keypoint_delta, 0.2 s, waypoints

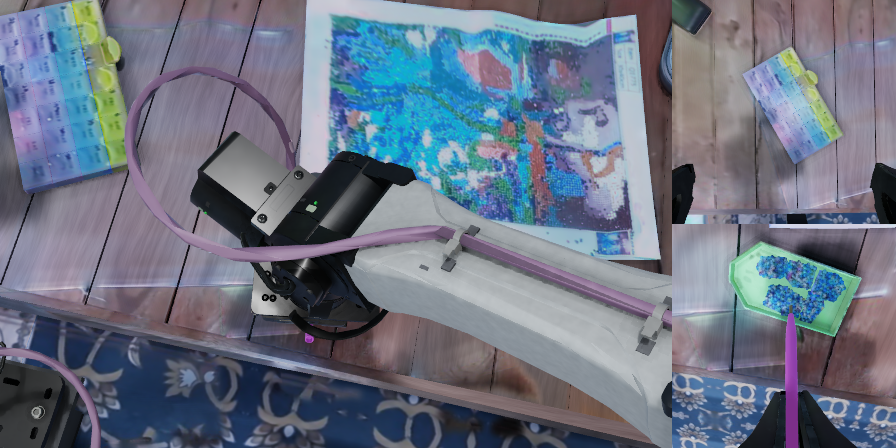R 25 636 154, -3 100 7, 100 3 -5, 6. L -280 400 350, 11 89 44, 98 -2 -21, 90. Camera 717, 7 94 33, 100 -8 0

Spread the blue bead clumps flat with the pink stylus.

R498505472505495538494494542 L500500500505500499496500501
